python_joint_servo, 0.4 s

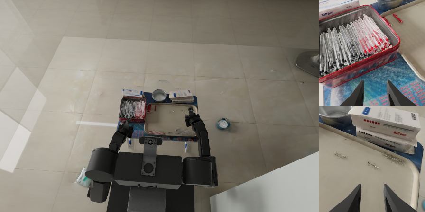R joints -8 19 3 -98 -20 21 47, 478 -218 79, 78 31 -55, 43 -90 9, 29. L joints -11 -13 -4 118 9 -11 -47, 369 176 77, 81 -24 -53, -35 -93 -10, 29. Camera -180 -43 1248, 52 2 -85, 7 -100 1
right.servo_j([-0.135, 0.340, 0.051, -1.716, -0.350, 0.359, 0.815])
right.gripper.move(0.029)
left.servo_j([-0.191, -0.232, -0.074, 2.060, 0.163, -0.195, -0.817])
left.gripper.move(0.029)

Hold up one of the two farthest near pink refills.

right.servo_j([-0.363, 0.460, 0.166, -1.496, -0.502, 0.631, 0.902])
right.gripper.move(0.030)
left.servo_j([-0.047, -0.316, -0.178, 2.063, 0.272, -0.337, -1.031])
